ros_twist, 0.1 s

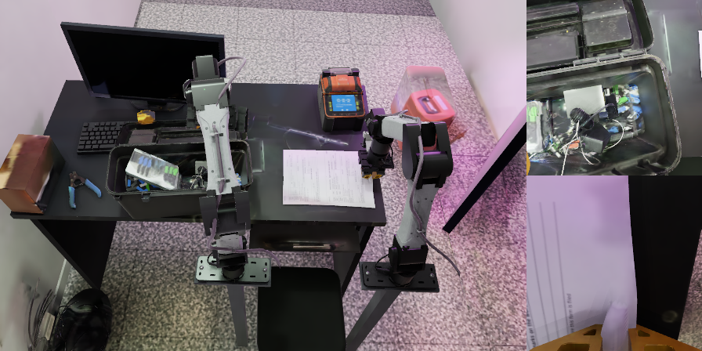R 338 -186 16, -1 0 -100, 2 -100 0, 9. L 274 269 319, 48 0 -88, -3 -100 -2, 94. Camera -464 132 1143, 57 2 -82, 4 -100 0

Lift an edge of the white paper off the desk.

right_twist: {linear: {x: 0.000, y: 0.000, z: 0.000}, angular: {x: 0.00, y: 0.00, z: 0.00}}
right_gripper: {position: 0.000}
left_twist: {linear: {x: 0.000, y: 0.000, z: 0.000}, angular: {x: 0.00, y: 0.00, z: 0.00}}
left_gripper: {position: 0.094}
